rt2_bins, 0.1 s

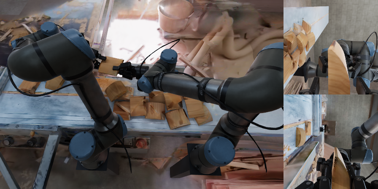R 385 193 352, 13 99 -4, -8 5 100, 28. L 433 256 350, -27 -96 -7, 3 -8 100, 60. Camera -158 44 1037, 50 1 -86, 4 -100 1

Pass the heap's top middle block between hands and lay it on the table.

0 128 128 128 128 128 128 255 128 128 128 128 128 128 93
